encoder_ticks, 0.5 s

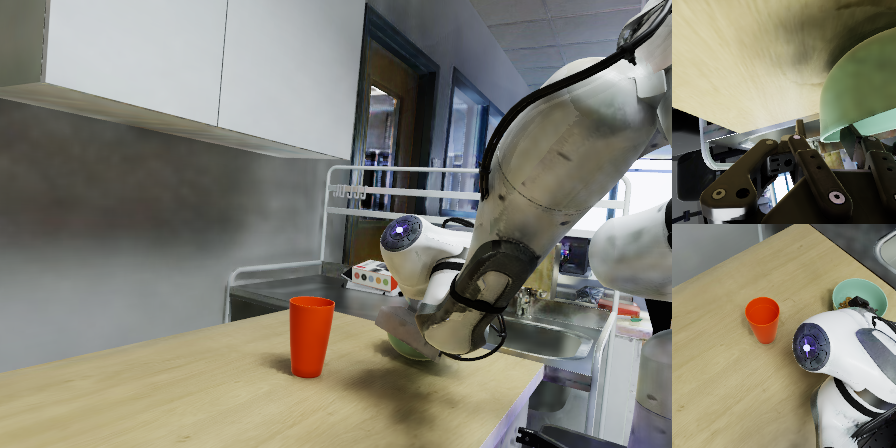R joints -78 -59 98 -161 16 150 108, 363 -152 68, 0 -80 -60, 95 -18 24, 38. Camera 81 736 307, 55 -84 -4, -83 -55 8
1161,1373,3162,219,2229,3760,3275,38

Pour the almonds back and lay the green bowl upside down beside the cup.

1156,1372,3167,220,2237,3763,3273,0
